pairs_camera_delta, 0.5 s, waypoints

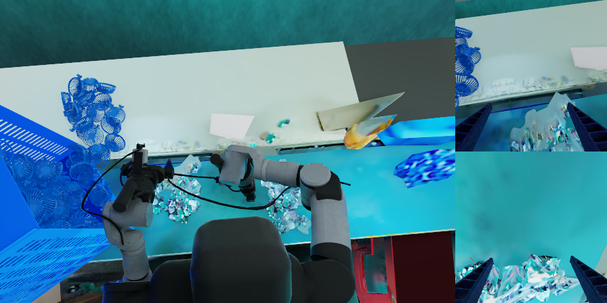R 102 127 1206, 23 32 92, -2 -94 34, 103. L -257 26 1053, 5 -55 83, 100 7 -2, 103. Camera 1220, -1 -35 -94

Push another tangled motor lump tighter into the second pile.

R: position x=+25 y=+45 z=+6 rotation rx=-0.8 ry=+1.2 rz=-2.5 grip=+1
